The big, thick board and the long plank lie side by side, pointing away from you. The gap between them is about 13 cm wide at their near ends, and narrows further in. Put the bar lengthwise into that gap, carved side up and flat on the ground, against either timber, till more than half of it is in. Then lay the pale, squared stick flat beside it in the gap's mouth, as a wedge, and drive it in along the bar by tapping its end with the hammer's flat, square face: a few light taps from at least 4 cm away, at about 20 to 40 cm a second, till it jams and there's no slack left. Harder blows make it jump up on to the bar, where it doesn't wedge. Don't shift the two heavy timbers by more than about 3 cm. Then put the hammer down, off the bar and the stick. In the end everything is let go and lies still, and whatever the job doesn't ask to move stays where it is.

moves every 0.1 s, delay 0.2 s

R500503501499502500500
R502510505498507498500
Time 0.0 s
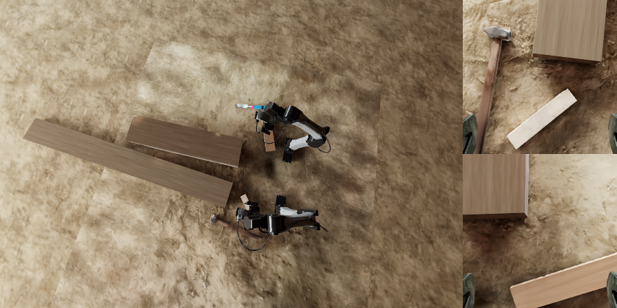C578 R549757352453588508521502598098 L519757218452587510520500598098

R504519511495514496500
R507528517493523496500
R512537523492531494500
R518545525491538493500
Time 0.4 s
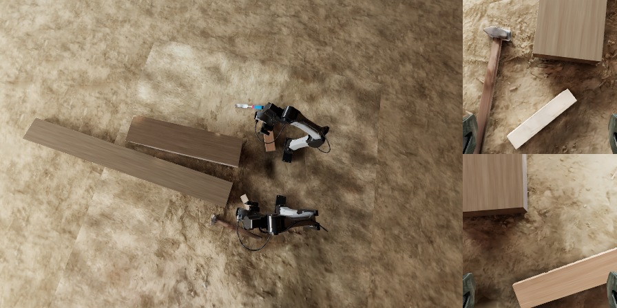C578 R550762353457590508528505596098 L519757218452587510520500598098

R523547526491543493500
R529549524492547493500
R533549521493548493500
R536547518495548493500
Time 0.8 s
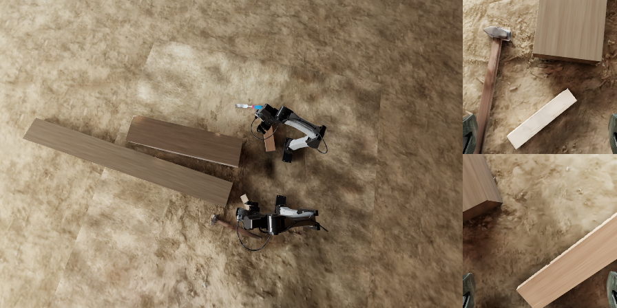C578 R555780360472595510561510579098 L519757218452587510520500598098

R537543515497547494500
R535538512499543495500
R531530510501538496500
R525521508502531497500
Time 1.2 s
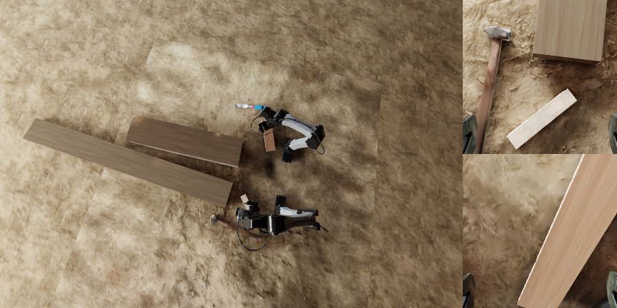C578 R567798364489599511591505542098 L519757218452587510520500598098

R517511507503522499500
R509502506504513500500
R503497506505507501500
R501495506505504502500
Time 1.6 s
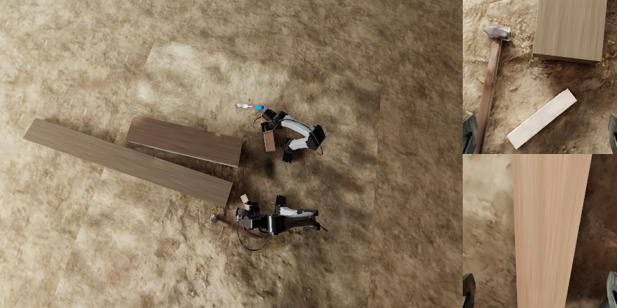C578 R575807364498599510599500515098 L519757218452587510520500598098

R501495506504503502500
R500495505504502502500
R500496505504502502500
R500496504503501501500
